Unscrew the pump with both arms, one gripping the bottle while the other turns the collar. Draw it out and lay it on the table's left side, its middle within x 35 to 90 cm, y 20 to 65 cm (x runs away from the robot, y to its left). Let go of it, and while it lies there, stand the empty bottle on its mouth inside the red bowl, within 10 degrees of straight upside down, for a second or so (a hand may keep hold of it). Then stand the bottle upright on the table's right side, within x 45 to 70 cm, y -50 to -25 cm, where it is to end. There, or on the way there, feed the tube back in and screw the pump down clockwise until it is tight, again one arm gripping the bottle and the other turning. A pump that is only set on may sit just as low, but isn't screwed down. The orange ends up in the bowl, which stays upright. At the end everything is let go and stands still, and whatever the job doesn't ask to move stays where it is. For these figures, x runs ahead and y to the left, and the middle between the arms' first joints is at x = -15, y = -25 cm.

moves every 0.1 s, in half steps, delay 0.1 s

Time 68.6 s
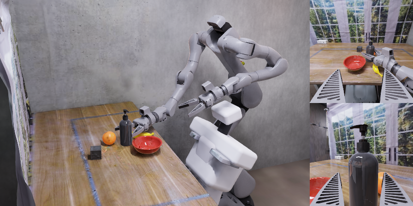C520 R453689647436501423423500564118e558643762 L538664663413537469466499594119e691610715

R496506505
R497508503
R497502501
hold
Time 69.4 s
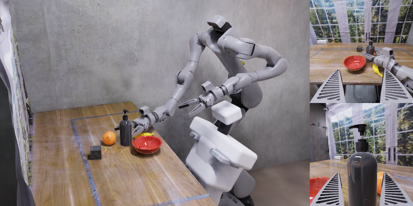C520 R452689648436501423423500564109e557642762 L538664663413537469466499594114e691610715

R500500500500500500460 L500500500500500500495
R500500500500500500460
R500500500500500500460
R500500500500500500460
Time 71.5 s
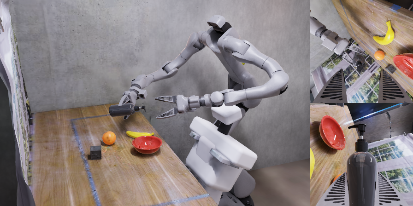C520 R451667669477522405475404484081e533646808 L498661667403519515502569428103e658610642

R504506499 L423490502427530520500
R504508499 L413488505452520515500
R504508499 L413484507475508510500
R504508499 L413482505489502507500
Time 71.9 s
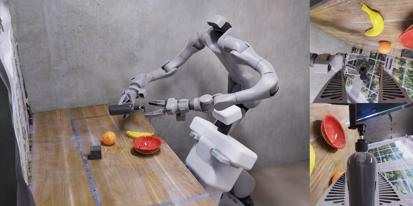C520 R451666669477523405477404483081e532645808 L484664671405519527480531407103e642610635

R502506501 L430486507
R502504501 L444486501
L470492500
L488496498
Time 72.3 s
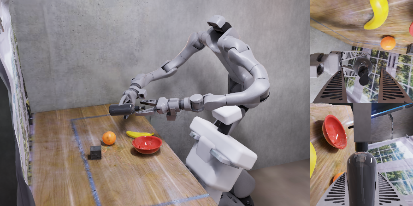C520 R451667669477523405478404482081e532645808 L473662672405517527479528406103e633616634

L497502497
L499504497
hold
hold
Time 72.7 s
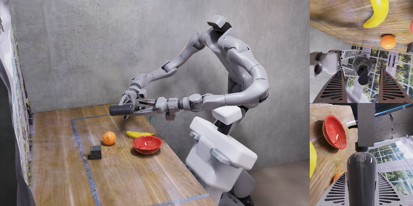C520 R452667669477523405477404482081e532645808 L472662672405517526479527406104e632617634

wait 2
L503504499500500500460
L503506499500500500460
L503506499500500500460
L504502501500500500460
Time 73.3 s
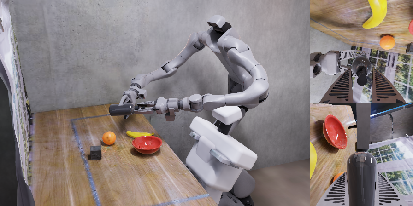C520 R452667669477523405477404482081e532645808 L472663671405518526479527406055e632617634

L503500503502500501460
L501498503502500501471
L502498501523496495472
L502498501546492489472
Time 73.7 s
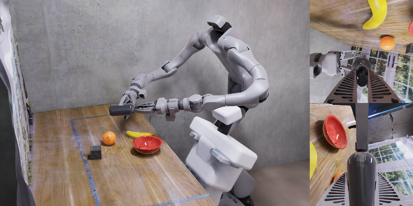C520 R452667669477523405478404482080e532645808 L472663672405518526480530407029e633618635

L500500500573488482490
L499502502590484475490
L501502503597482473490
L501502503599482474490
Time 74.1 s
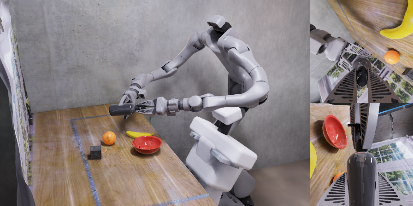C520 R452667669477523405478404482080e532645808 L472663672405517526496576435029e635622637

L504500501594484476490
L504500499587486478490
L506500500576486478490
L509500499571488481490
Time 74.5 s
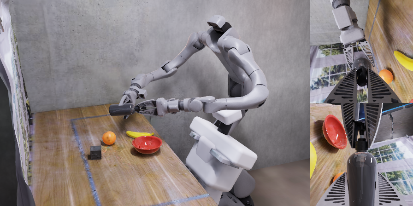C520 R452667669477523405478404482080e532645808 L473663672405517526516599494029e637629642

L511498500564488483490
L510498497559488485490
L521496495533494491490
L532494493510498497490
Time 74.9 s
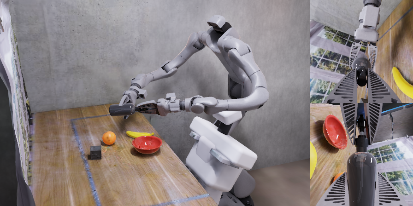C520 R452667669477523405478404482080e532645808 L475662671405517526526590536029e640633647

L523496495
L511500506
L502496505
L501494503
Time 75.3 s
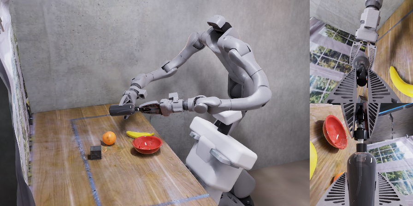C520 R452667669477523405477404482080e532645808 L478662670405518525527589538029e643632647

L501494503
L501494503
L501496503
hold
hold
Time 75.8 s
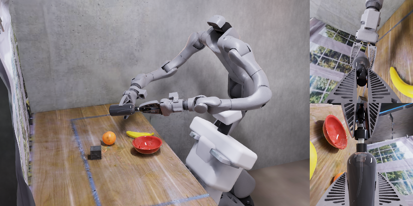C520 R452667669477523405477404482080e532645808 L478662670405517526526589538029e644632648

hold
L518496496511498498490
L538492490523496495490
L552498491528496493490
L558500491529496491490
L564500489529496491490
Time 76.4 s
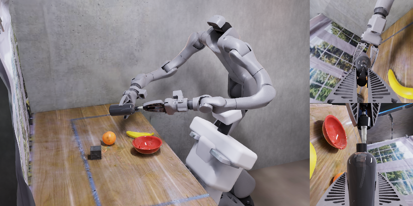C520 R452667669477523405477404482080e532645808 L485659667405515525527581552029e651630650

L568500488529496489490
L571496485529496489490
L574494484527496491490
L573490482527496491490
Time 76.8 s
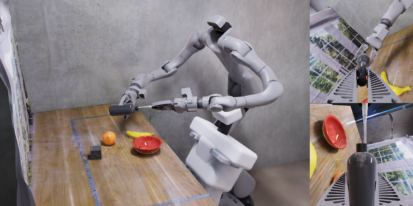C520 R452667669477523405477404482080e532645808 L498656663405516526529567568029e662625654

L571486481529496491490
L571492481529494491490
L570500483529494489490
L543524464524490494490
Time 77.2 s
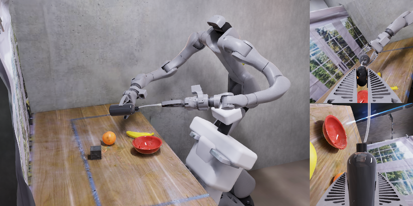C520 R452667669477523405477404482080e532645808 L510651659404515525529553579029e671620659

L514548443518484498490
R513498481506498525490 L502566407519474505490
R527498461511496551490 L497570380524466509490
R549494435516494578490 L496576369527462508490
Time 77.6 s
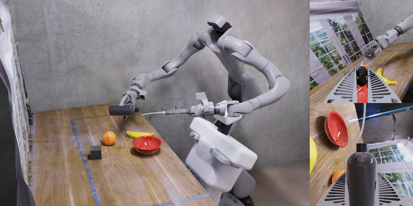C520 R452668667475524406490403478080e532645808 L515661645402512515518538591029e673624663

R537492452509496557490 L495544420517478506490
R544484443509496563490 L494544421517478506490
R529492460508498548490 L496530447511486504490
R549484441514496562490 L496548424515478505490
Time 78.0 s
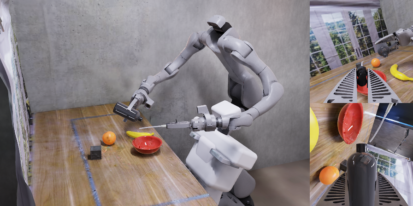C520 R459668658467520408534411469080e536648808 L515671627400507498500526596029e667633667

R528490459512500549490 L496530447511484504490
R545482440514498562490 L495548426518478504490
R526484458512498549490 L496532447511486504490
R544484437519498564490 L495550426517480506490
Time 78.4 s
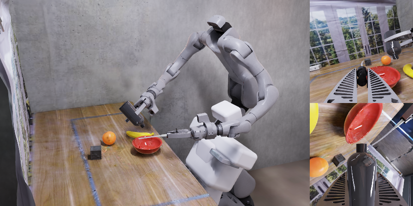C520 R465667650461516409564434461080e538649805 L515678616401505488489518598029e663638668

R547486423530504594490 L494562398523470508490
R573498399528502587490 L494582400523470506490
R567502397522500569490 L492582416519476507490
R556514416511500536490 L490578456511488504490
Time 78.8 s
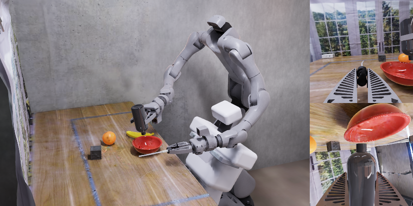C520 R477669634453510412587490452080e540649792 L515693596405505469469503595029e651646669

R542518436500500511490e544500431 L490570488504496501490
R525512466 L491546501
R516506486 L490526505
R505498498 L492512505
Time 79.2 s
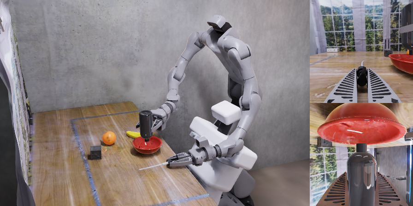C520 R483672624452507413587500451080e545648780 L515704591406505465465500594029e640650667

R503498499 L493506508
L493504508
L495504509
L495504509
L495504509
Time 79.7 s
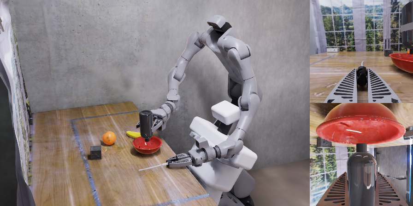C520 R483672623452507413588500452080e546648780 L515705591406504465465500594029e639650667

L495502507
L497502503
hold
hold
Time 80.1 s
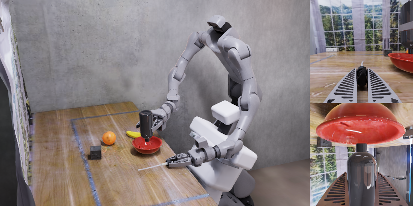C520 R484672623452507413588500452080e546648780 L514705592406505466466500594029e639650667

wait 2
R502512501 L500500500500500500540
R501524503 L500500500500500500540
R501542504 L500500500500500500540
R501552503 L500500500500500500540
R506552502 L500500500500500500535
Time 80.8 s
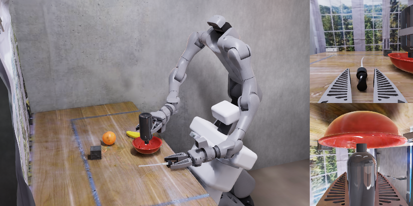C520 R483677624451506413587500451080e548649779 L514705592406505466466500594077e638650667

R506546500 L500500500500500500520
R506534500 L500500500500500500505
R507524498
R507516498
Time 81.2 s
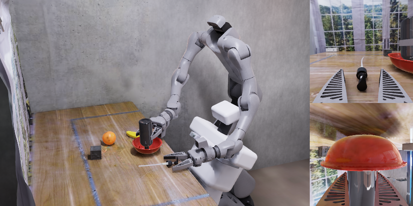C520 R483684624451506413587500451080e552648774 L514705592406505466466500594103e638650667

R505514498
R504512499
R504510499
R504510499
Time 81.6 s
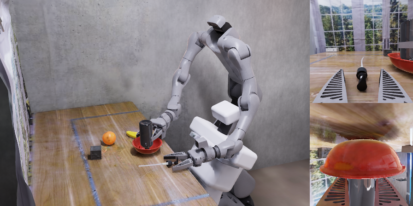C520 R483686624451506413587500451080e554648772 L514705592406505466466500594103e638650667

R502510501
R502510501
R502510501
R502510501
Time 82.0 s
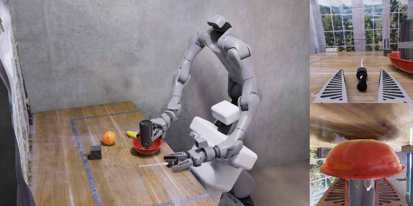C520 R483686624452506413587500452080e554648772 L514705592406505466466500594103e638650667

R501510503
R501510503
R501510503
R501508503
R501508503
R501510503e506498494
R502508501e506498494
R499510502
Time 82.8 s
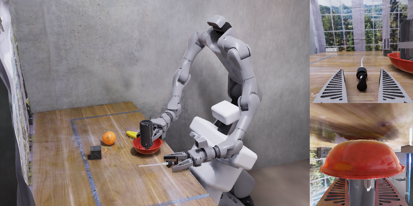C520 R484686624452505412588500452080e555648772 L514705592406505466466500594103e638650667

R499508502
R499508502
R499508502
R499508502
R499508502
R499508502
R499508502
R499508502
R499486502 L502502501500500500460
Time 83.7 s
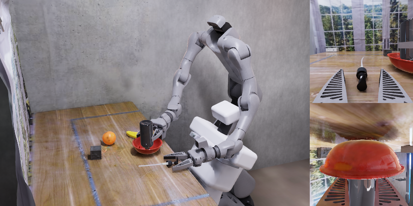C520 R484686624452505413588500452080e554648772 L514705592406505466466500594103e638650667

R499462502 L503502499500500500460
R496424505497500497490 L503500499499500502460
R491400507496500494490 L501498498499500502460
R461422543483498458490 L501498496500500500460
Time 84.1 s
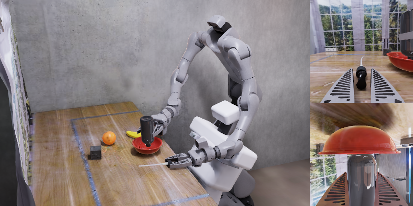C520 R485677624452507412588498452079e550650780 L514706593406504466466500594040e638650667

R437452579470498423490 L501498496500498500471
R429482602467498409490 L501476496500498500471
R435496604467496403490 L503458499502500501472
R432498605469498402490 L507430515492504497490
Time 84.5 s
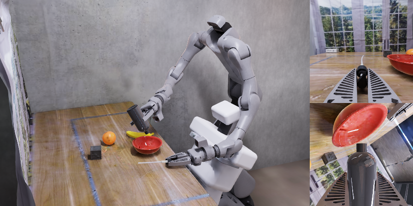C520 R472668639459513410572444459079e543651794 L513702593406504466466500594030e641649668

R435498604474500401490 L511414529484506492490
R436498600478502403490 L515418569463516485490
R434500602480504401490 L520428599448524479490
R444504584485504418490 L524430611440528476490
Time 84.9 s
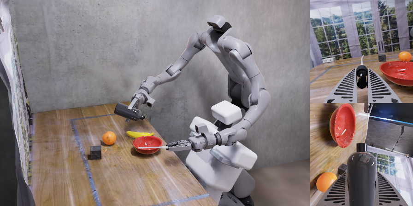C520 R458667659471520406513404475079e538649804 L514686602404504472474519594030e655643670

R454500564489502436490 L524426615438528478490
R473496533494502468490 L524432617437528480490
R485492512498502493490 L522436616438528482490
R496494501 L522436616439530487490
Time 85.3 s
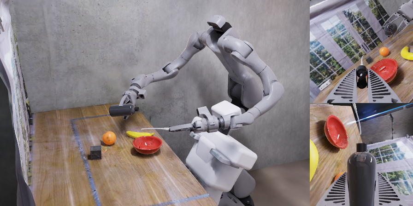C520 R452668670478524405477404481079e534647805 L518671624401510488497562579030e671631670

R496496501 L522434616438532488490
R496494501 L521430620437534492490
R496494501 L518428621436534494490
R496496501 L491446607449528494490
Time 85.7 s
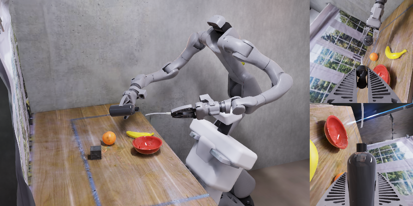C520 R452668670478524405477404482079e534647805 L522657646401516504516589542030e680619670

R496498501 L464464593463522495490
L451486554482510498490
L448494526493502502490
L468496506
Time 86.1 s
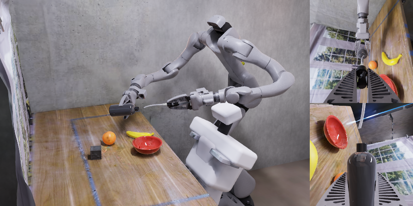C520 R451668670478523405477404482079e534647805 L516653662403520512523595520030e680617668

L487494500
L496496501
hold
hold
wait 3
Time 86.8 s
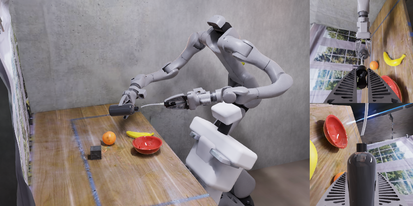C520 R451667670478523405477404482079e534646805 L513652662403520512522596519030e678619667

L498502495499498497490
L496506488499494497490
L495502492
L498500495
L494500500
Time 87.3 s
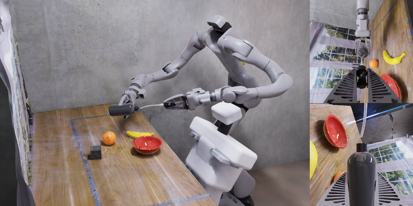C520 R451667670478523405477404482079e534646805 L512653661403521509522596519030e678620667

L489502502
L480504503
L475504504
L467508503
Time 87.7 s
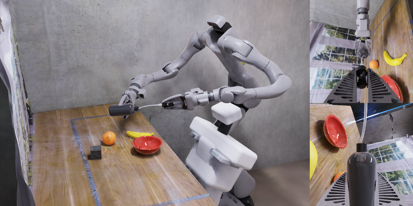C520 R451667670478523405477404482079e534646805 L509653662403521509522596519030e676622666

L463514504
L456516503
L452516504
L449514505
